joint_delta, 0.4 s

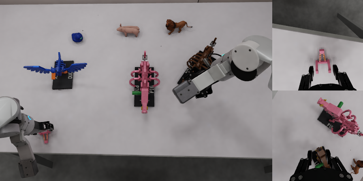R joints 115 47 -126 -98 28 -1 53, 460 -165 176, 11 35 -93, 80 53 29, 32. L joints -72 74 91 -107 31 -34 -66, 382 316 33, 16 2 -99, -20 98 -1, 46. Camera 156 -5 848, 41 0 -91, -3 -100 -1

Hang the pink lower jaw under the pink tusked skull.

R500500500500500500500501 L510493505509512509513456
